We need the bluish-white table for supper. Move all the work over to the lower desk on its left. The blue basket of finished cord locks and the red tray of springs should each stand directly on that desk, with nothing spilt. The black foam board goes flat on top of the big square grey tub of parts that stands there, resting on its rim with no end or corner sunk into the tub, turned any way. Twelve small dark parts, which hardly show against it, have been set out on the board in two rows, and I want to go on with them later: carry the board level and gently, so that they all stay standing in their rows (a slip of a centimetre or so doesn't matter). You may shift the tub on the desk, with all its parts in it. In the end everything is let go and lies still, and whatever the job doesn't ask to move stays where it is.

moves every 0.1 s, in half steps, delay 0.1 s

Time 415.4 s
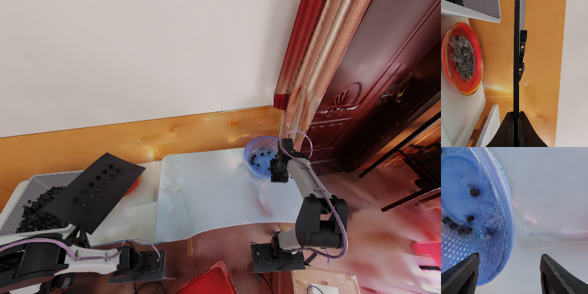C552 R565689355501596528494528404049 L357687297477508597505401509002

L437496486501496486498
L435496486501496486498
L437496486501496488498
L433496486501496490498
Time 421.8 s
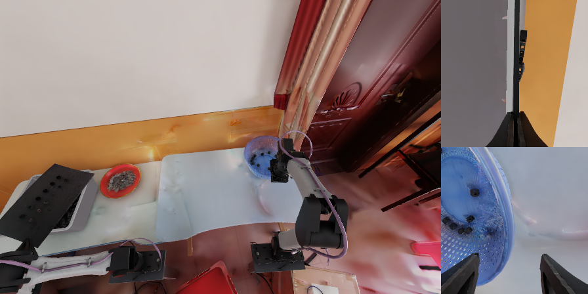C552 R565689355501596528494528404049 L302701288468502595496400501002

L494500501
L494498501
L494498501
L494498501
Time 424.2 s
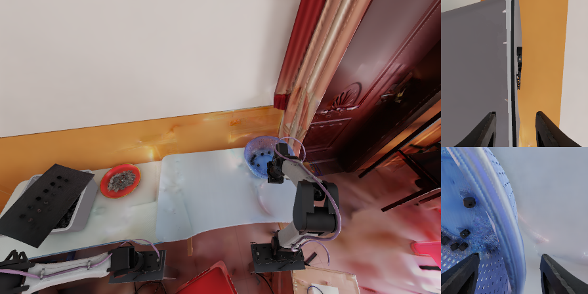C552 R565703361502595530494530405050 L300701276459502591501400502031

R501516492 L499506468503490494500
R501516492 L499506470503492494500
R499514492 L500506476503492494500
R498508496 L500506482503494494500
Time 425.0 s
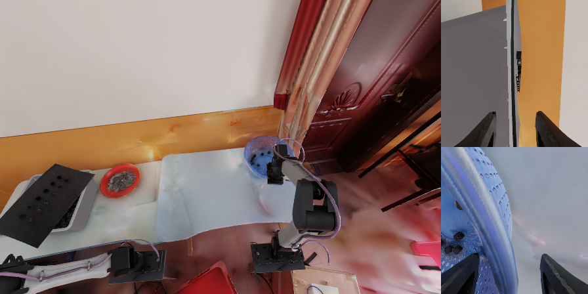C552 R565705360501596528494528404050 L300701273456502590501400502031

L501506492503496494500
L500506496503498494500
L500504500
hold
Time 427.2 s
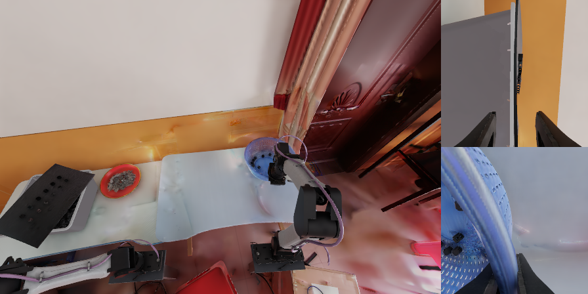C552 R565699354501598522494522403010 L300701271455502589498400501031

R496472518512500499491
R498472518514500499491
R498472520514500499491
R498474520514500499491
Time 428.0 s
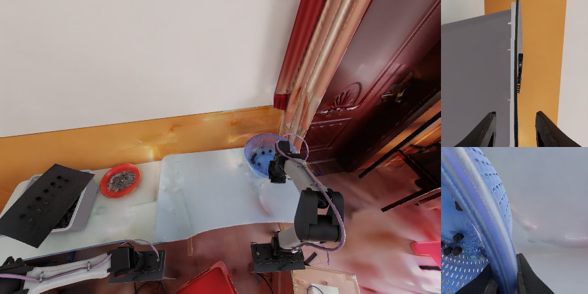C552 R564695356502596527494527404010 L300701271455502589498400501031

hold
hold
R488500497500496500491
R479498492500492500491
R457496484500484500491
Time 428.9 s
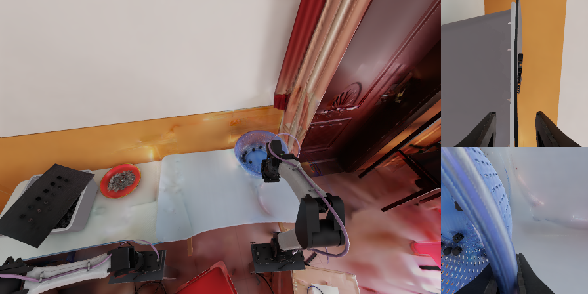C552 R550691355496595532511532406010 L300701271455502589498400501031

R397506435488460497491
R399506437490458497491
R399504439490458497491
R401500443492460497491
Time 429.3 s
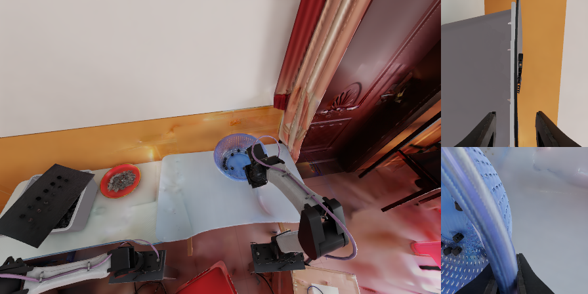C552 R533690348489595529532531410010 L300701271455502589498400501031

R398494449494460497491
R395490457494460497491
R393492463494460495491
R393500461493462493491
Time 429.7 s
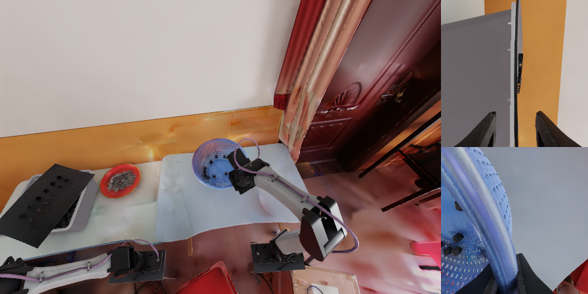C552 R511686340481595525555531423010 L300701271455502589498400501031

R391504456493462493491
R391504456495464493491
R389502458495464493491
R387504458497466494491
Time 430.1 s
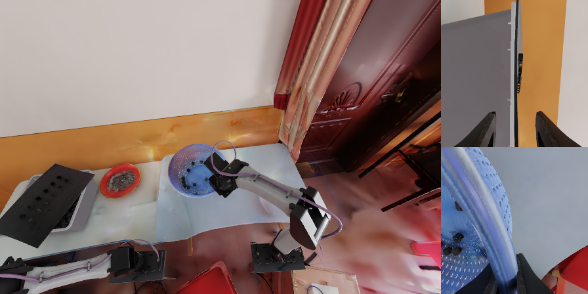C552 R493685334477595520570531436010 L300701271455502589498400501031

R385504458497466494491
R385510456495466492491
R383512458495466490491
R383518456495466490491
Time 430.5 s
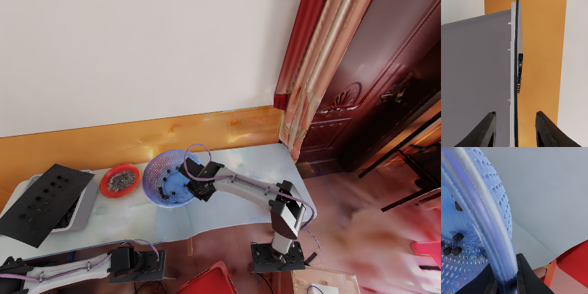C552 R471682328473595516581532450010 L300701271455502589498400501031

R384524452495466490491
R384532448495466490491
R384540446495466490491
R386558446497468492491
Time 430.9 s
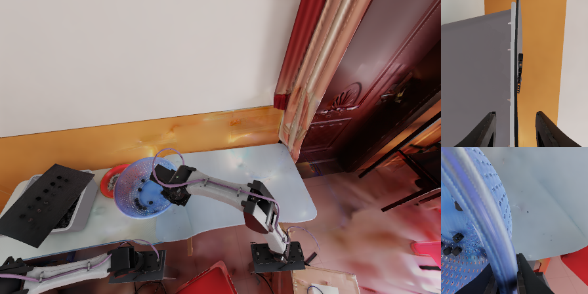C552 R448683321470595512588532465010 L300701271455502589498400501031

R388574446497470492491
R404600453495480490491
R413618462495486490491
R440632473495494488491
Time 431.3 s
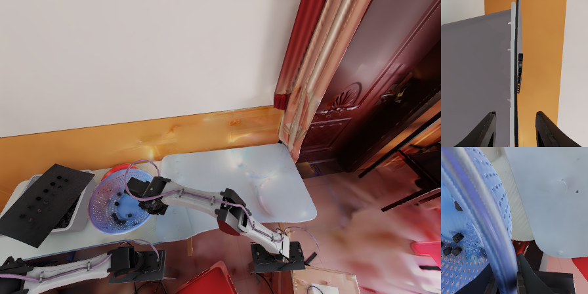C552 R425693313467594508592534479010 L300701271455502589498400501031

R458636480495498488491
R475616488495500490491
R478594496497502494491
R484570499
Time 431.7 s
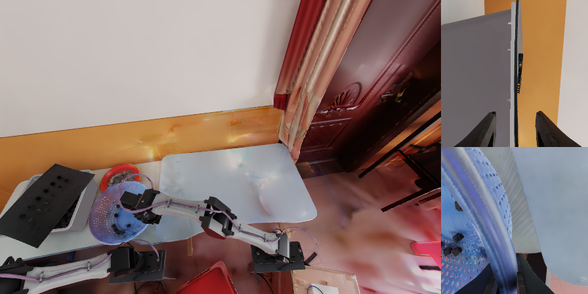C552 R419711310473596506594528480010 L300701271455502589498400501031

R486556499
R490550499
R494552497
R500550498499500494491
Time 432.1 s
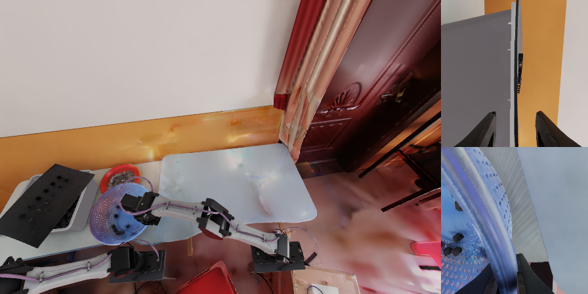C552 R417714310471595507593530479010 L300701271455502589498400501031

R504544496499500494491
R504536498499500494491
R506530499
R506530499499500494491
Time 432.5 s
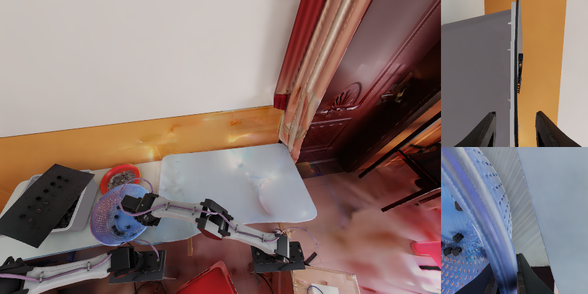C552 R416716310471595506593530479010 L300701271455502589498400501031

R508532497499500494491
R506528499499500494491
R506520499
R504514498
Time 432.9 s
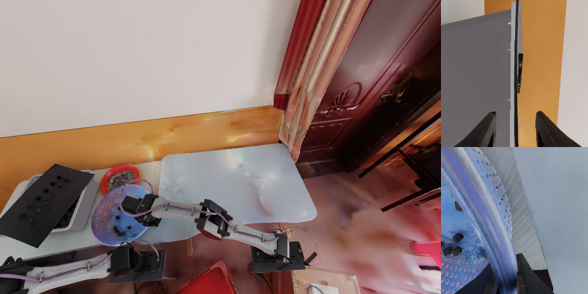C552 R416718310472596506593529479010 L300701271455502589498400501031

R508512499
R506512499
R506512497
R506512499
R506510499
R506510499
R506510499
R506510499
R506510499
R506510499
R506508499
R506508499
R504504498500500498527
R504502498500500498527
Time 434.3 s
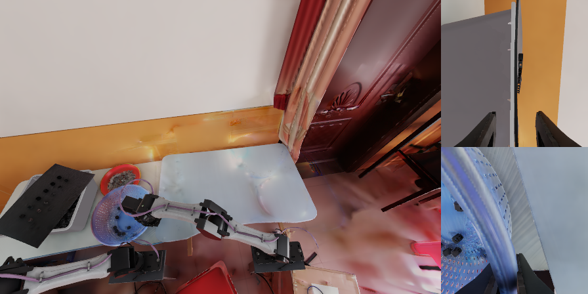C552 R416719310472596506593529478013 L300701271455502589498400501031

R508488497500500498521
R510464499
R518440500
R526418498
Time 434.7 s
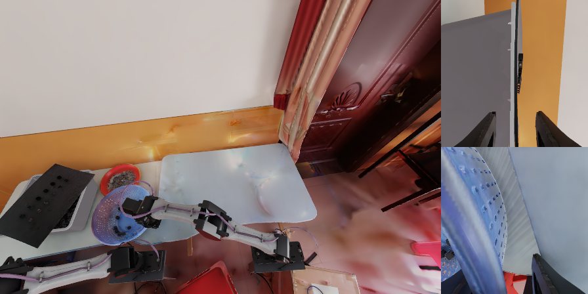C552 R416722309472596506594528479036 L300701271455502589498400501031

R536380497
R547350496
R542348498
R530354501501500508500
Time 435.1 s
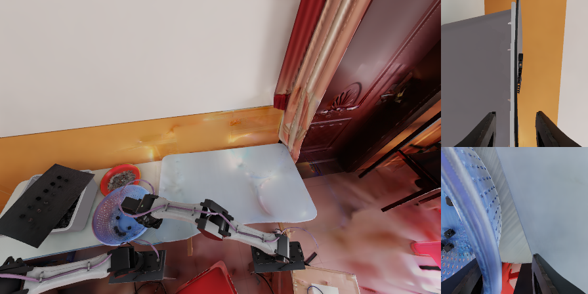C552 R421714308477597505595524479036 L300701271455502589498400501031

R516382503501500510500
R508406505503500510500
R501422506503500510500
R499424508503500512500
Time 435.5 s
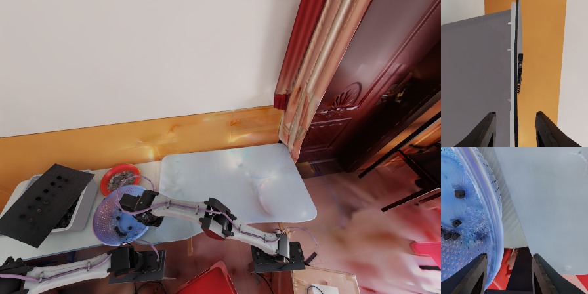C552 R423708307478597505595522479036 L300701271455502589498400501031

R495424508503500514500
R493426509503500514500
R493430507503500514500
R493440505503500512500
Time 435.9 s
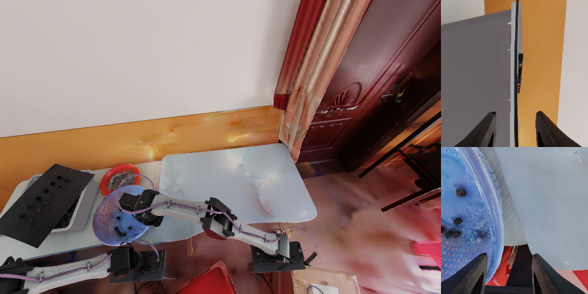C552 R424705307477597505595523479036 L300701271455502589498400501031

R496460502501500508500
R498486502
R500508500
R502516500
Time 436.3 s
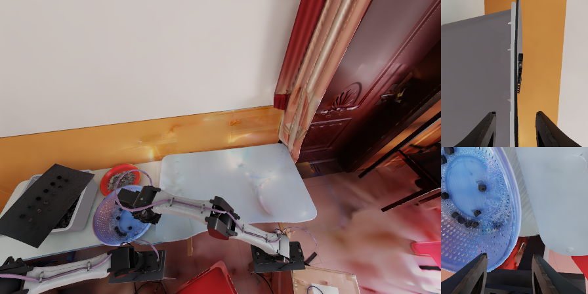C552 R422696307471596506593529479036 L300701271455502589498400501031

R502518500
R502518500
R502516500
R502516500
R502516500
R502516500
R502516500
R502516500
R502514500
R502510500
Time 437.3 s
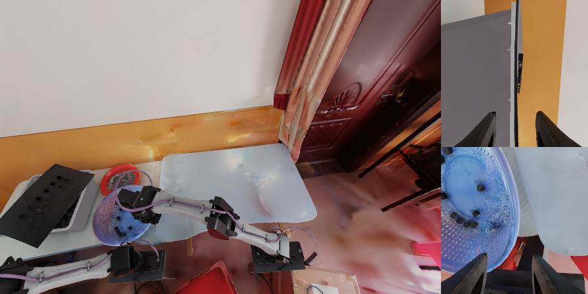C552 R423697307472596506594529479036 L300701271455502589498400501031

R500504500
hold
hold
R498496502
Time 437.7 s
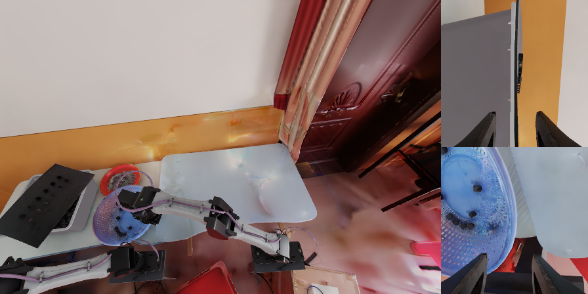C552 R423699307473596505594528479036 L300701271455502589498400501031

R498496502
R498496500
R498496500
R498496500
R498496500
R498496500
R498496500
R498496500
R498496500
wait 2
R498496500
R498496500
hold
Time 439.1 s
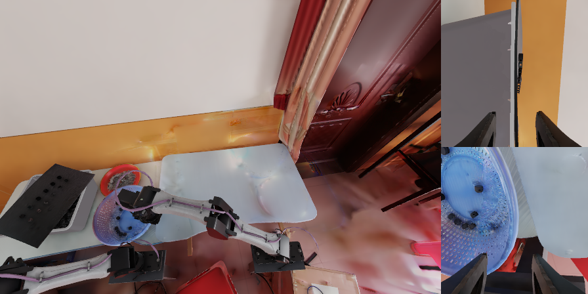C552 R423698308472596506594528479036 L300701271455502589498400501031

done
